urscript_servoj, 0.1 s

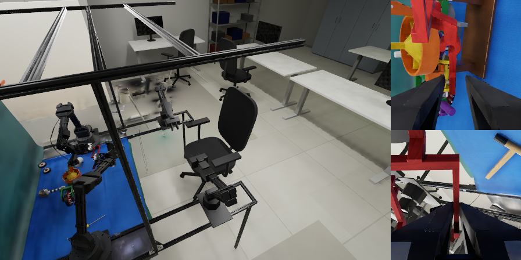R joints -5 12 2 37 98 17, -92 -118 228, -64 -28 -72, 74 -49 -46, 3. L joints -32 29 -12 55 87 -35, -97 0 192, 80 -25 -54, -57 -6 -82, 18. Camera -346 1033 1182, -32 -70 -63, -91 42 0
servoj([-0.0888, 0.2052, 0.0299, 0.6512, 1.7172, 0.2983]) # right
rq_move(242) # right
servoj([-0.5647, 0.5086, -0.2155, 0.9549, 1.5098, -0.6162]) # left
rq_move(185) # left

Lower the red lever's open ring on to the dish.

rq_move(255) # right
servoj([-0.5571, 0.5110, -0.2051, 0.9578, 1.5114, -0.6162]) # left
rq_move(187) # left
